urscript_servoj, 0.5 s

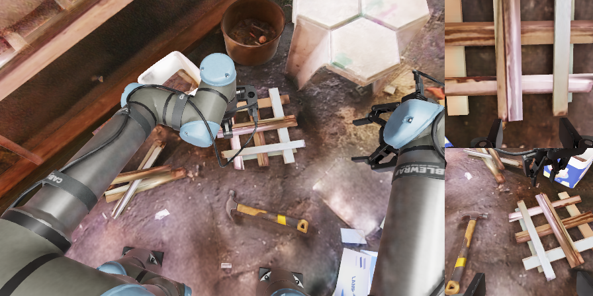R joints -107 -89 -99 -95 127 -110, 420 -332 318, 2 64 -77, 100 -4 0, 88. L joints -101 -103 -105 -63 89 63, 497 -11 141, -3 -4 -100, -96 -26 4, 58. Camera 204 -85 914, 27 10 -96, 13 -99 -7
servoj([-1.8737, -1.5551, -1.7314, -1.6520, 2.2131, -1.9223]) # right
rq_move(0) # right
servoj([-1.7638, -1.7944, -1.8372, -1.1017, 1.5562, 1.1059]) # left
rq_move(85) # left

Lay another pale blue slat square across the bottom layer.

servoj([-1.4647, -1.5407, -2.0734, -1.1789, 1.5089, 1.4185]) # left
rq_move(83) # left
